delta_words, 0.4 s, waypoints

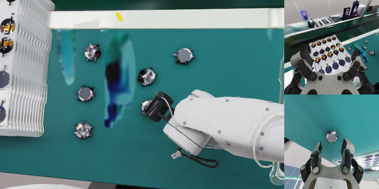R -10 818 44, 0 100 0, 60 0 80, 66. L -606 509 206, 44 27 86, 89 0 -45, 121. Camera 859, -18 97 16, 98 19 0

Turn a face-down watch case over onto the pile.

R down 21 near 1 tipaway 0 close 1 L up 1 away 1 tipaway 0
